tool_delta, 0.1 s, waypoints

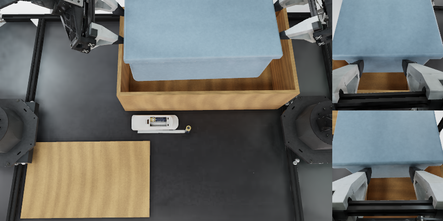R 243 511 352, -79 61 -2, -2 1 100, 63. L -103 508 342, 79 61 5, 6 2 -100, 63. Camera 805, -1 96 28, 100 1 0

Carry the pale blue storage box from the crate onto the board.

R546460529502500498500 L503540469498499499500
